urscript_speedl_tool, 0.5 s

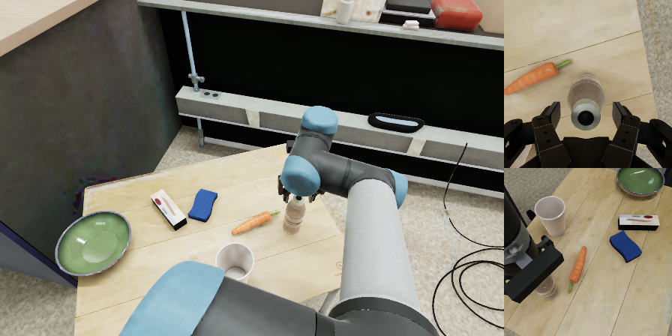R 152 657 463, 0 100 0, 100 0 3, 62. Camera 825, 2 75 66, 100 -3 0

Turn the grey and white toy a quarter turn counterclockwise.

speedl(in_tool([0.001, 0.001, 0.001, 0.00, 0.00, 0.00]), a=5)
rq_move(255)
